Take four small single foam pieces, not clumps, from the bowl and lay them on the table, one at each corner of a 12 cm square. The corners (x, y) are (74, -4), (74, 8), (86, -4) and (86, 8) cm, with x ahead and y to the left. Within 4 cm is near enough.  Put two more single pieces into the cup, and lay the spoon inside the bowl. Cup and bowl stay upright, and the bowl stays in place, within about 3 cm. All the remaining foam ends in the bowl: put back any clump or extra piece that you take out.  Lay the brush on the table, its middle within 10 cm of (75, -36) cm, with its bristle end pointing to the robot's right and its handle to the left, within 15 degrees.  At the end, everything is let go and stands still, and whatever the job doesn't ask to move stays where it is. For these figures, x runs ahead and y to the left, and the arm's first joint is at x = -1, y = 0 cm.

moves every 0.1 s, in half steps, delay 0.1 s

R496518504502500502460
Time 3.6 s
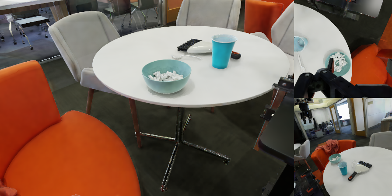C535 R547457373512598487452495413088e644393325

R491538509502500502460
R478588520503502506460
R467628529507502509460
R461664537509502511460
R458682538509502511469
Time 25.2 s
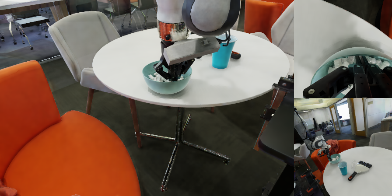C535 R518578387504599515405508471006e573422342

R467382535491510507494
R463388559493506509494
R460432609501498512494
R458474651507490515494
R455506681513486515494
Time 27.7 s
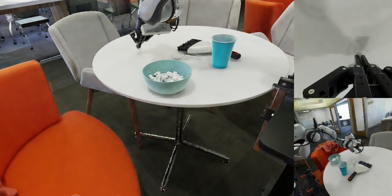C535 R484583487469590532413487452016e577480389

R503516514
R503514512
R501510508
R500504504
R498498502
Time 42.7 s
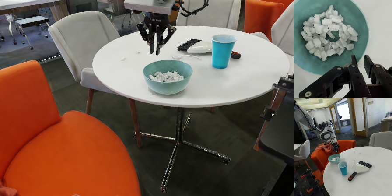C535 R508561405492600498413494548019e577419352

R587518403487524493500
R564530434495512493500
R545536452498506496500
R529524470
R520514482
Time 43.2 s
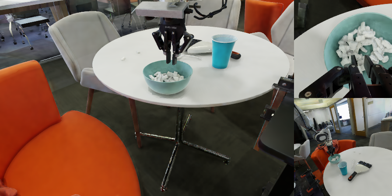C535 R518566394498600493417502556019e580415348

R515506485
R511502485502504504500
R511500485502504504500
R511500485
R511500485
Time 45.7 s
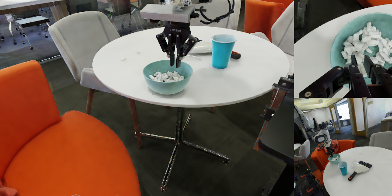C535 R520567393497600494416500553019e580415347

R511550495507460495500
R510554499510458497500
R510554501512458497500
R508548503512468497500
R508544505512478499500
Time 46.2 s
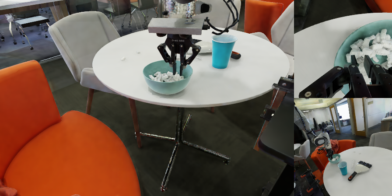C535 R523575391500600496406501533019e577419348

R504536504512486499500
R504530504512490499500
R502524504510492501500
R500520504510492501500
R500514502508492501500
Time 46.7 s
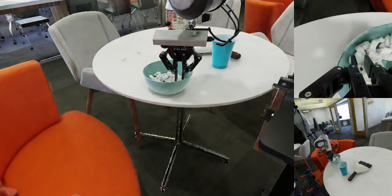C535 R524580391501600500404501529019e574422348

R498510502506494501500
R498506504506494501500
R498504504506496501500
R498504504506496501500
R498504504506496501500
R498504502
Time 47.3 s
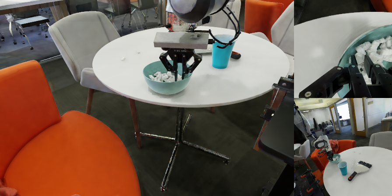C535 R524580391500600501404500527019e574422348

R500504500
hold
hold
hold
hold
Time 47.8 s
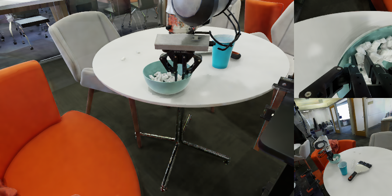C535 R524581391500600503403500525019e573423348

hold
R500500500500500500481
R500500500500500500481
R500500500500500500485
R500500500500500500490
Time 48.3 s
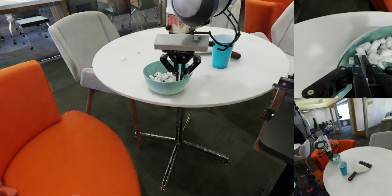C535 R524581391500600503403499526010e574422348

R500500500500500500490
R500500500500500500490
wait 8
R496480504496502502490
R491460505494504501490
R481418508488508505490
R475378512481512508490
R461376537483500509491
R450386562487488509490
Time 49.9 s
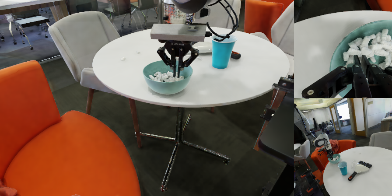C535 R520571393497600499405497530009e577419350

R434432602497462508491
R421476635507444507491
R411510659516430505491
R400532670518426504491
R394552667520424502491
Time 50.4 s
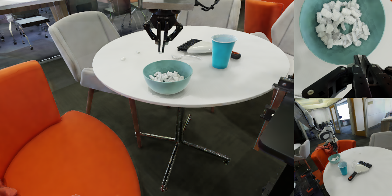C535 R507561417490599505400490499009e579421358

R389560663520422504491
R399576635514438503491
R412586610510454503491
R426598582504470500491
R434604560502482500491
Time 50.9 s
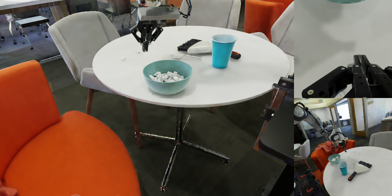C535 R493572441486598511407491465009e572439370

R446590541498488500491
R457574530498490500491
R468544521498492500491
R478522516496494500491
R485506513496494500518
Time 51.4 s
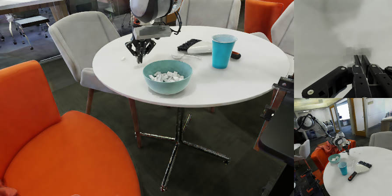C535 R487585445485598512408491462009e568453374

R489498509496494500518
R493498507496494500517
R495500506494494497507
R498502504496496500500
R498502504
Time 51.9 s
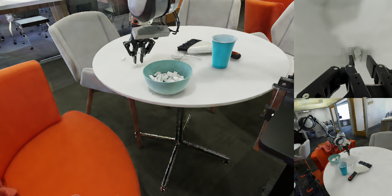C535 R486585446486598511408491461027e568455375

R498504500
R498504498
R498502496
hold
hold
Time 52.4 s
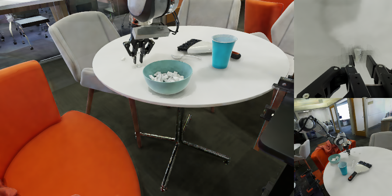C535 R486586446485598510409490460027e569456376

R509478495
R515460491
R533412469
R555370445
R580358397495492491500
R602362355489482487500
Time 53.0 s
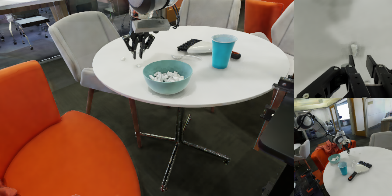C535 R487575443484598510409490459027e571446373

R614394326486476481500
R619424312482474480500
R607472343487480485500
R589508380493486489500
R569530430499492494500
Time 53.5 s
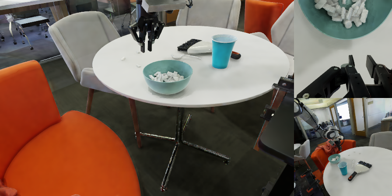C535 R498563418492600499415493448027e577426365

R547540466
R531526487
R520512498
R514502501
R510498501
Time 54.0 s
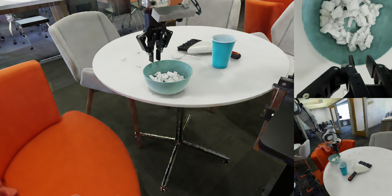C535 R504569411495600498416495446027e578425363

R510498501
R512498499
R510496499
R508494499
R506490499
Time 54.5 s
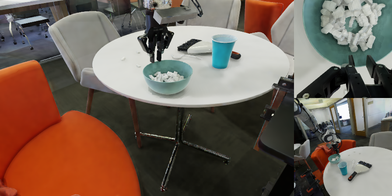C535 R505570411494600499416495446027e578424363

R504490500
R502492500
hold
hold
hold
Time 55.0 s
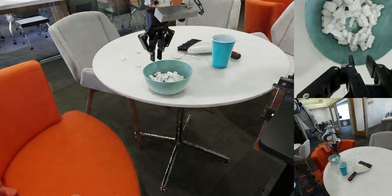C535 R505568411494600500416494446027e579423363

R502504502
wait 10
R498514498502500500500
R498526498
R498538498504498500500
R494548497506498503500
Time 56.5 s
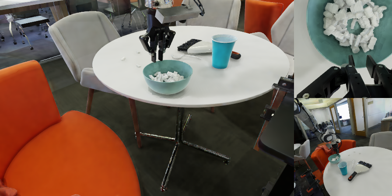C535 R507570411495600499416495446027e578424363

R490550499508498505500
R488550499507498507500
R488544501507498507500
R488538501507498507500
R488532501507498507500
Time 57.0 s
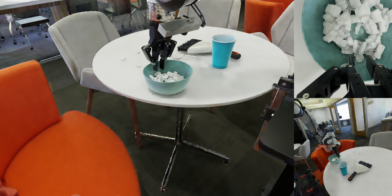C535 R507579411494600502417496445027e575429364

R488526501507498507500
R488520501505498507500
R488516501506498505500
R488510501504498504500
R488506503
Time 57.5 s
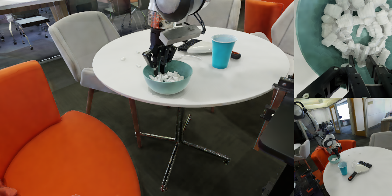C535 R508582410493600504417497444027e573431364

R488502503
R486502505
R488502505
R488502505
R488502503
R492504499
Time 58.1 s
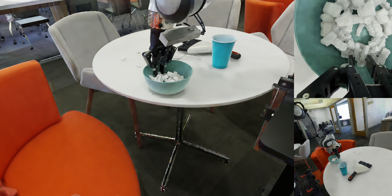C535 R507582411492600505418496444027e573432364

R494502499
R496502500
hold
hold
hold
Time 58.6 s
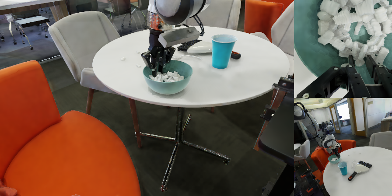C535 R506583411491599505418496443027e573432365

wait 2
R502500498500500500473
R502500498500500500473
R502500498500500500477
R502500498500500500487
R502500498500500500489
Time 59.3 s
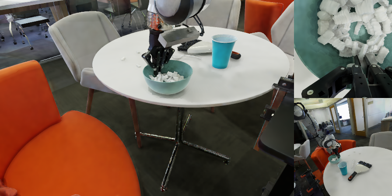C535 R506583411491599505418496443010e573432364

R502500500500500500489
R502500500500500500489
R502500500
R502498500
R502498500
R502498500
R502498500
R502498500
R502498500
R502498500
R500480500498502500490
R500460500496502498490
R498416500492502495490
R500378500487504493490
R504368520487508493490
R508374541488512495490
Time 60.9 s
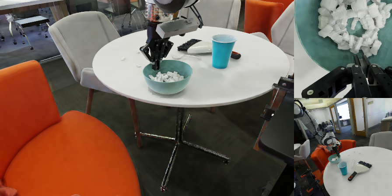C535 R504572412493600503417495444010e576428364

R518422592494522499490
R524470631500528502490
R527506665502534504490
R524528681504538504490
R511544684505538507490
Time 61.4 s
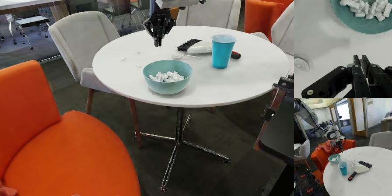C535 R509561432491599505411494455010e581424368

R500554679507540509490
R485570647505532507490
R471582620503524506490
R460596587502516504490
R456604566500512504490
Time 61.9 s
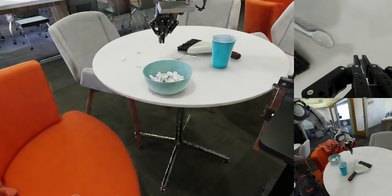C535 R513572462489599512404493472010e579439380

R456592546500508504490
R459576532500508504490
R466548523498508504490
R472524516498508504490
R477508512498506504514
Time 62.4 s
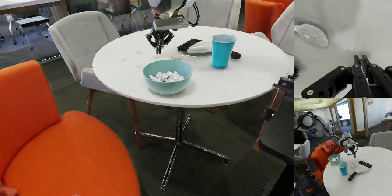C535 R509585467489599513404493473010e576453384

R483502509496506504510
R487500507496506504510
R490502503496506502500
R492504501496506502500
R494504497
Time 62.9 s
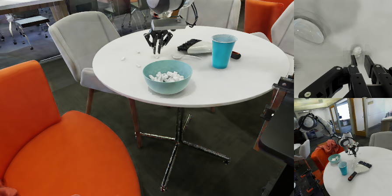C535 R507585468488598513404492474020e576455385

R496504498
hold
hold
hold
R507480493
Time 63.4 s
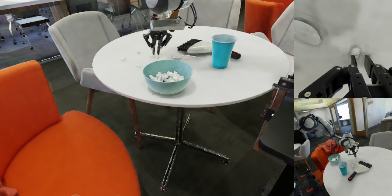C535 R507586468488599512403491476020e576454384

R511462487
R523416464
R538374439
R537364385492518497500
R535370336484536497500
R527406296478550494500
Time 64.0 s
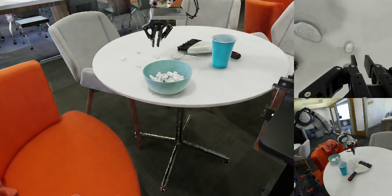C535 R506571460487599510402489483020e577443379

R522436277477558492500
R520460277477562492500
R522470285477564492500
R523470293476564494500
R522468301476564494500
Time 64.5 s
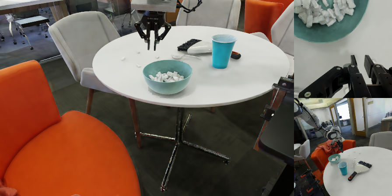C535 R502564424491600499402491518020e576427362

R521468317478562494500
R521468331480558496500
R528492372488542495500
R536518409497528494500
R540532453505516494500
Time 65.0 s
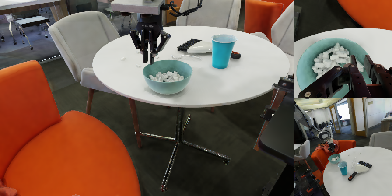C535 R499563389492599488414500551020e576420350

R538538481509508495500
R530528499510504499500
R522516506508502499500
R517506508508502501500
R515500507506502501500
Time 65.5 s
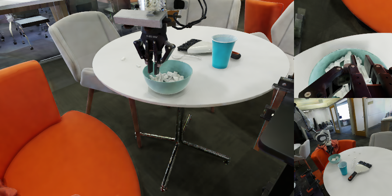C535 R502568386494599489416501554020e575421347

R513498507506502501500
R513498507506502501500
R514498505
R512496501
R508496499
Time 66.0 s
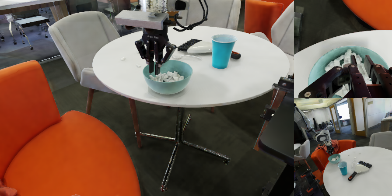C535 R503569387494600492416499555020e574421347

R504492498
R502492498
R502492500
R502494500
hold
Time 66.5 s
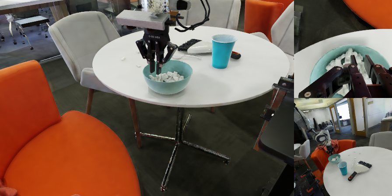C535 R504568387494600493416499555020e575420346

hold
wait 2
R502514498502498500500
R504524498504496498500
R506538499506494499500
R504550496508492499500
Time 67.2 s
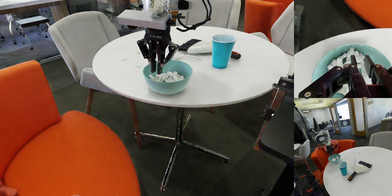C535 R505569386494600493416499555020e574421346

R502558498510492499500
R502562498510490497500
R500558500510490497500
R498554502510492499500
R496546504508492501500
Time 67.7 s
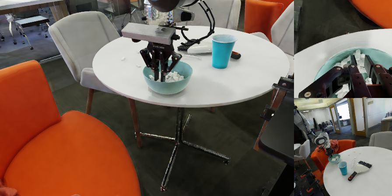C535 R507576385496600497415498552020e572424345

R495542506508494501500
R493536505506494501500
R494530503506494501500
R492524503504494500500
R492520503504494500500
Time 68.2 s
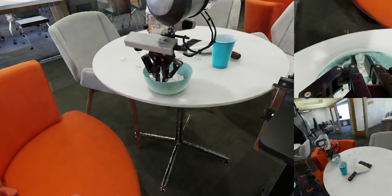C535 R508580385496600500414496551020e569427344

R492518503504494500500
R492516503
R492516503
R491516505
R493516505
R492512503
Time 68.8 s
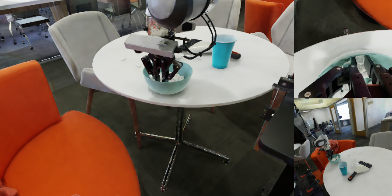C535 R508581385496600501413496550020e569427344

R492508503
R492504501
R494500501
hold
hold
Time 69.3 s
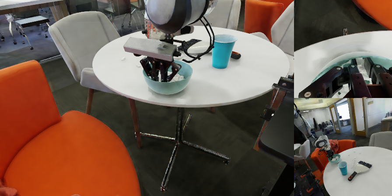C535 R506583386496600502413495549020e568429344

hold
hold
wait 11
R502498498498500500479
R502498498498500500479
R502498498498502500484
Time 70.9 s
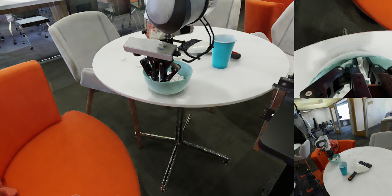C535 R507583386496600502413495549012e568429344

R502498498498502500493
R500496498500500500493
R500496498500500500493
R498496498
R500496498
R500496498
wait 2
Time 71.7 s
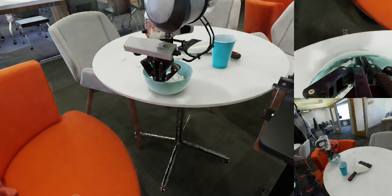C535 R507583386496600501413496549007e568429345

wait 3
R498482500498502500493
R496462502494504501493
R488422505488508503493
R483388511482510504493
R498374526479512506493
